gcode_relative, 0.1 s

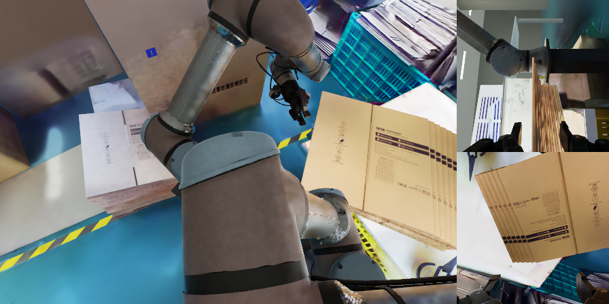R 373 -301 444, 49 -3 -87, 2 100 -3, 88. L 434 70 75, -63 -78 0, 0 -1 -100, 48. Camera -125 20 756, 35 27 -90, 60 -80 0

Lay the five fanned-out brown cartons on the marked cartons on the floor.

T2 G91 G1 X1.2 Y-6.3 Z-0.2 A0.0 B0.0 C0.0 S47.8
